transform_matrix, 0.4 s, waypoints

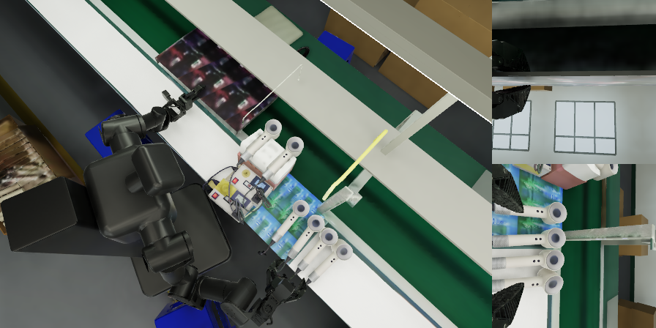R 377 -449 295, 76 29 -57, 37 -93 1, 95. L 393 592 72, 93 35 -11, 11 4 99, 14. Camera 212 -354 1559, 13 28 -95, 90 -43 -1
right matrix: 0.530 0.367 0.765 0.377 0.220 -0.930 0.294 -0.449 0.819 0.012 -0.573 0.295; gripper: 0.095
left matrix: -0.348 0.107 0.931 0.393 0.937 0.037 0.347 0.592 0.002 0.994 -0.113 0.072; gripper: 0.014

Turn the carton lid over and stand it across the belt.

left matrix: -0.347 0.118 0.930 0.390 0.938 0.043 0.345 0.588 0.001 0.992 -0.125 0.043; gripper: 0.030
